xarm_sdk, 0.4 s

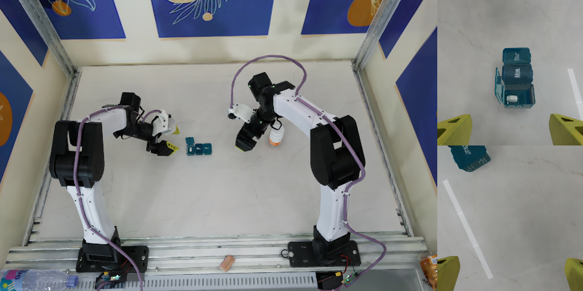R 361 -97 83, 3 38 -92, 89 -43 -16, 81. L 361 131 71, 1 -82 -57, -100 -1 0, 58. Camera -178 -11 956, 50 0 -86, -2 -100 -2
right.set_servo_cartesian([361.5, -97.4, 83.0, -170.4, -20.7, 60.7])
right.set_gripper_position(744)
left.set_servo_cartesian([360.7, 130.6, 70.7, 179.7, -55.3, -88.9])
left.set_gripper_position(534)

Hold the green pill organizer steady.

right.set_servo_cartesian([357.6, -31.6, 76.3, -173.0, -42.2, 76.9])
right.set_gripper_position(699)
left.set_servo_cartesian([360.6, 130.6, 70.5, 179.8, -55.3, -89.1])
left.set_gripper_position(529)
